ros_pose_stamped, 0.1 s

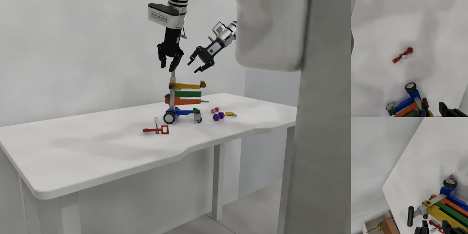R 373 -53 204, 31 72 -63, -48 -45 -75, 30. L 342 98 218, 37 -11 -92, 90 29 32, 27. Camera -465 763 318, 73 -63 -26, -65 -76 0
right_pose: {position: {x: 0.3734, y: -0.0533, z: 0.2045}, orientation: {x: -0.851, y: 0.299, z: -0.029, w: 0.430}}
right_gripper: {position: 0.0305}
left_pose: {position: {x: 0.3416, y: 0.0984, z: 0.2179}, orientation: {x: 0.591, y: 0.782, z: 0.067, w: 0.183}}
left_gripper: {position: 0.0272}

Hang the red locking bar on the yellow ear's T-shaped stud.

right_pose: {position: {x: 0.3709, y: -0.0466, z: 0.2087}, orientation: {x: -0.827, y: 0.369, z: 0.005, w: 0.424}}
right_gripper: {position: 0.0309}
left_pose: {position: {x: 0.3404, y: 0.1058, z: 0.2059}, orientation: {x: 0.648, y: 0.744, z: 0.062, w: 0.153}}
left_gripper: {position: 0.0271}
